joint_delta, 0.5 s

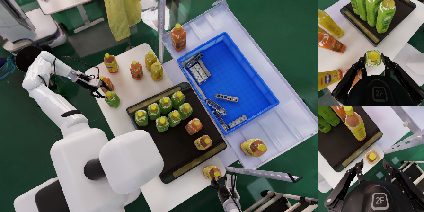R joints 130 -54 -177 45 -163 57 177, 503 -320 263, 26 34 -91, 79 -61 0, 65. L joints -145 -27 135 -41 50 88 30, 133 466 204, 47 -44 -77, -68 -73 0, 51. Camera 235 -75 1446, 13 24 -96, 89 -46 0

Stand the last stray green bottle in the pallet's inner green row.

R500500500500500500500501 L505500506488494486495449
